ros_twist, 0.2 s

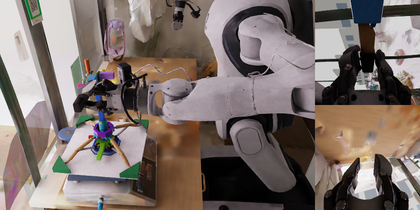R 246 -510 288, 13 31 -94, -22 94 28, 29. L 480 438 432, 100 -2 -1, -1 0 -100, 30. Camera 245 1013 825, 6 -81 -58, -100 -7 0

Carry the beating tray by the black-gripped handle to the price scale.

right_twist: {linear: {x: 0.000, y: 0.000, z: 0.000}, angular: {x: 0.00, y: 0.00, z: 0.00}}
right_gripper: {position: 0.030}
left_twist: {linear: {x: 0.022, y: 0.020, z: -0.017}, angular: {x: 0.00, y: 0.00, z: 0.06}}
left_gripper: {position: 0.012}
